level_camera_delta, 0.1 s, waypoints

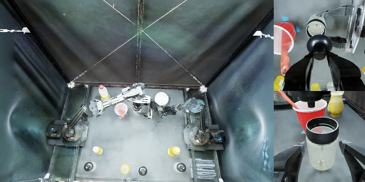R 38 1170 413, -98 17 11, 11 1 99, 62. L 28 1050 395, -2 100 -1, 99 2 -11, 22. Camera 1250, 2 90 44, 100 -2 0

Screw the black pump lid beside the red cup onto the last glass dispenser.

R511512485501501502485 L516530496500499499478
